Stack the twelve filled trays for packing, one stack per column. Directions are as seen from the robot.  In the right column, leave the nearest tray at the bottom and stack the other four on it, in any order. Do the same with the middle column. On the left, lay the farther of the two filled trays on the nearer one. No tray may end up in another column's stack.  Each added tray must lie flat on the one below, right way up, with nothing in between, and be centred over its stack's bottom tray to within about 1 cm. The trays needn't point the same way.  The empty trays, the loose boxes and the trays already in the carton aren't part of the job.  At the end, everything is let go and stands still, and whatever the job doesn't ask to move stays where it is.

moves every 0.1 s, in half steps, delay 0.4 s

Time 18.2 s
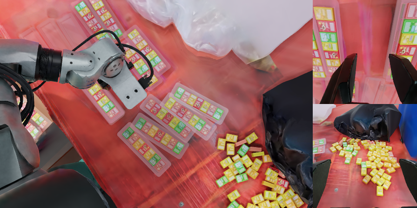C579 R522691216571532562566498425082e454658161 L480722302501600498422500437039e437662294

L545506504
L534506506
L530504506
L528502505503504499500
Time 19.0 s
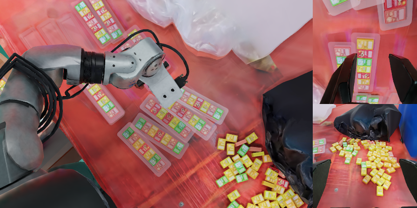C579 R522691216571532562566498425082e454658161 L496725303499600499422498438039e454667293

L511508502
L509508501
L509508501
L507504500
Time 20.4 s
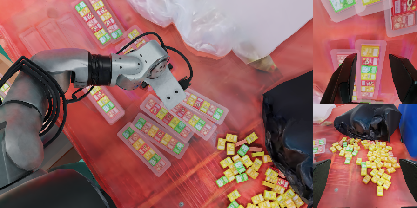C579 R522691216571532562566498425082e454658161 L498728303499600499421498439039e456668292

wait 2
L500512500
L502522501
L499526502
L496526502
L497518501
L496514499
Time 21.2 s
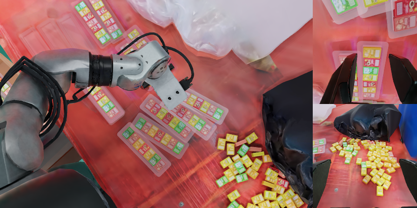C579 R522691216571532562566498425082e454658161 L499729303499600500421499439039e457668292

L494508498
L492506497
L489504495499504502500
L488502497499506502500
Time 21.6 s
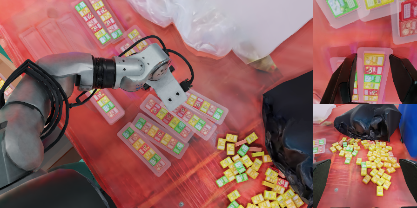C579 R522691216571532562566498425082e454658161 L499732303500600500421500439039e458670290

L481502511499508502500
L475504522499510502500
L480504518499506502500
L490504508
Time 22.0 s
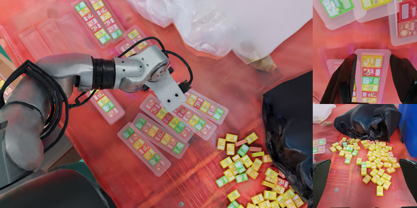C579 R522691216571532562566498425082e454658161 L499733303499600500420499440039e458670290

L494502501498498499461
L496500499498498499461
L496500499497498501472
L496500499497498501472
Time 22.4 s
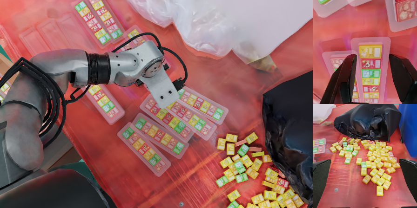C579 R522691216571532562566498425082e454658161 L496733306499600500417499445039e456669291

L496500499497498501472
L497488501
L498474499
L484448484
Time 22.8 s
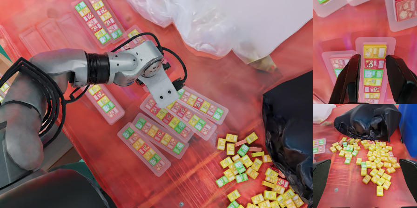C579 R522691216571532562566498425082e454658161 L496733306499600500417499445029e455669291

L471428468
L480444472
L502470479
L504492493
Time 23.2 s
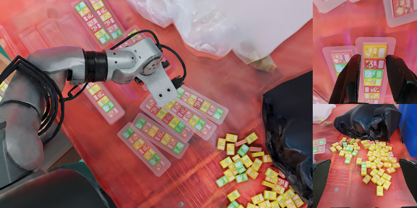C579 R522691216571532562566498425082e454658161 L495731306499600499417499444029e454668292

hold
hold
hold
hold
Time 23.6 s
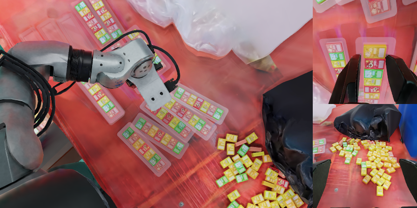C579 R522691216571532562566498425082e454658161 L491723302499600499417499445029e448665294

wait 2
L477500480500498500490
L458498459500494500490
L453496451501494498490
L459494450503494495490
L454496450505494496490
L461496457505496496490
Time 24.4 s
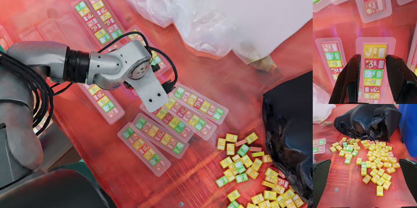C579 R522691216571532562566498425082e454658161 L488723300498600498418497443029e446665294

L470500465
L471508468501498498490
L479518478
L492522490
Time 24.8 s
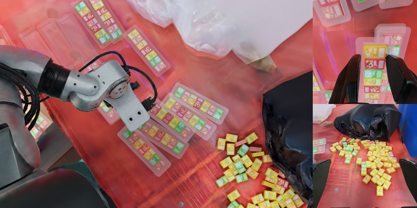C579 R522691216571532562566498425082e454658161 L479723290498600498420497440029e438665293

L499522494
L496520495
L496514495502502501517
L498508496502502501517
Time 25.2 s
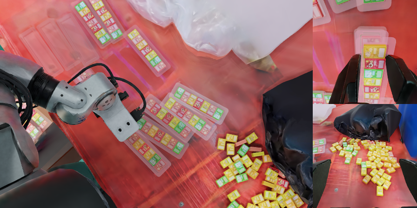C579 R522691216571532562566498425082e454658161 L474724286499600499422498438029e434666291

L498506496500502500514
L498504496
L498504496
L498504496
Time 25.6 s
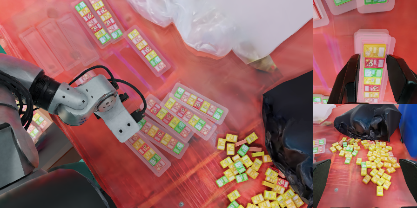C579 R522691216571532562566498425082e454658161 L475726286499600499422499438037e435667290

L498504496
L497490498
L498478499
L506464509
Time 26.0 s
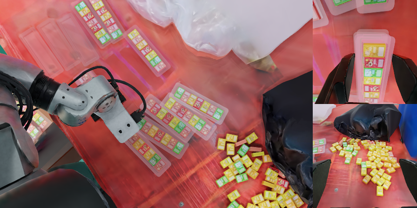C579 R522691216571532562566498425082e454658161 L475726286500600499421499438044e434667290

L514456522
L512468518
L504486505
L500496500
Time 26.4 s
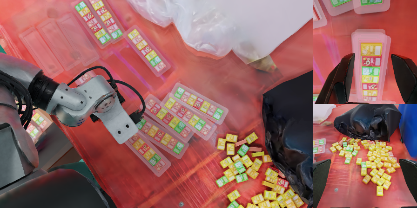C579 R522691216571532562566498425082e454658161 L474724286499600499421499439044e434666291

hold
hold
hold
hold
